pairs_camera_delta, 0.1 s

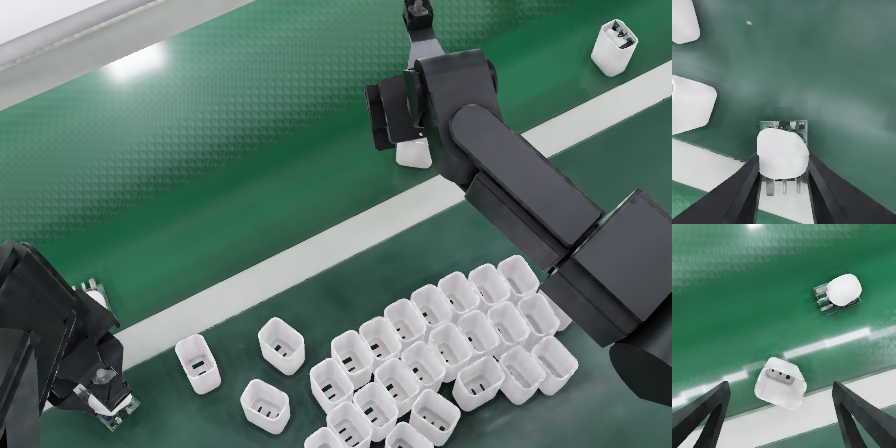R 92 -116 1008, -8 6 100, 98 -18 9, 79. L -227 163 896, 29 65 71, -66 67 -34, 33. Camera 915, 0 -46 -89

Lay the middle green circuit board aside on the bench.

R: position x=+0 y=+0 z=+0 rotation rx=-0.1 ry=+0.0 rz=-0.1 grip=-1 | L: position x=-7 y=+12 z=+14 rotation rx=+0.1 ry=-1.2 rz=-0.2 grip=-11
